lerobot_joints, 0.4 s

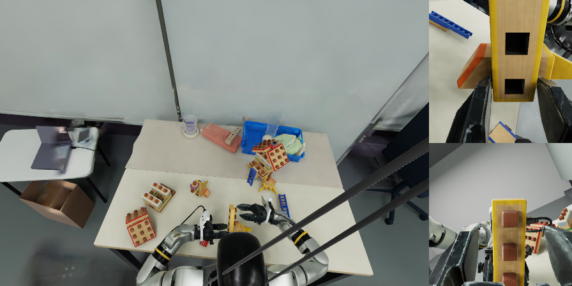R joints -30 -60 38 -3 92 8 65, 247 -41 217, 1 96 29, 87 13 -47, 49. L joints -8 49 -16 -29 -66 33 -41, 199 5 142, 14 -99 -7, -87 -16 46, 31. Camera -103 78 1016, 66 -1 -75, 2 -100 3
{"right_j1.pos": -30.1, "right_j2.pos": -59.8, "right_j3.pos": 37.8, "right_j4.pos": -2.8, "right_j5.pos": 92.2, "right_j6.pos": 8.3, "right_j7.pos": 64.8, "right_grip.pos": 60, "left_j1.pos": -8.2, "left_j2.pos": 49.1, "left_j3.pos": -16.2, "left_j4.pos": -29.1, "left_j5.pos": -66.4, "left_j6.pos": 32.8, "left_j7.pos": -41.0, "left_grip.pos": 38}

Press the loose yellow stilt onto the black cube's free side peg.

{"right_j1.pos": -32.0, "right_j2.pos": -57.9, "right_j3.pos": 38.6, "right_j4.pos": -5.4, "right_j5.pos": 91.9, "right_j6.pos": 8.5, "right_j7.pos": 60.3, "right_grip.pos": 61, "left_j1.pos": -8.1, "left_j2.pos": 49.1, "left_j3.pos": -16.2, "left_j4.pos": -29.1, "left_j5.pos": -66.4, "left_j6.pos": 32.8, "left_j7.pos": -41.0, "left_grip.pos": 0}
